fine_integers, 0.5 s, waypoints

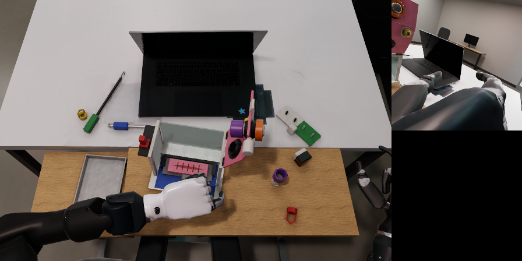R 443 -370 229, 78 63 7, 57 -75 33, 50, tips 11 85 165, 12 154 178, -5 101 117, -19 108 113, -38 117 110. L 362 -32 141, 54 -39 -74, -15 -91 38, 35, tips 10 101 158, 11 160 162, 26 112 111, 34 109 111, 57 108 108. Camera 133 -19 880, 47 4 -88, 9 -100 0
44298,-36959,22940,-17338,-9664,-21041,4962,1068,8548,16472,1182,15384,17833,-488,10064,11741,-1939,10847,11321,-3831,11720,11044,36230,-3155,14099,26010,-377,8142,3543,1019,10105,15850,1116,15967,16211,2578,11214,11086,3421,10895,11086,5738,10795,10764

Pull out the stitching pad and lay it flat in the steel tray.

44303,-36952,22921,-17305,-9659,-21046,4818,1074,8462,16497,1187,15415,17833,-488,10064,11741,-1938,10847,11320,-3831,11720,11044,39174,3028,4871,29715,-1398,8006,4156,1026,10165,15836,1118,15921,16208,2578,11214,11086,3421,10895,11086,5738,10795,10764
